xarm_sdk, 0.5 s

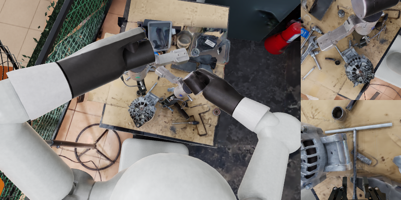R 393 0 78, -12 38 -92, 76 -56 -33, 28. L 372 111 367, 0 0 -100, -88 -47 0, 49. Camera 159 43 1103, 21 3 -98, 14 -99 0
right.set_servo_cartesian([392.6, -0.4, 78.1, -160.2, -13.1, 49.3])
right.set_gripper_position(341)
left.set_servo_cartesian([372.4, 110.7, 367.1, -179.9, -0.2, -62.1])
left.set_gripper_position(601)

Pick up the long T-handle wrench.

right.set_servo_cartesian([388.4, 13.0, 44.5, -160.2, -13.1, 49.3])
right.set_gripper_position(269)
left.set_servo_cartesian([372.6, 110.8, 367.2, -179.9, -0.2, -62.1])
left.set_gripper_position(588)
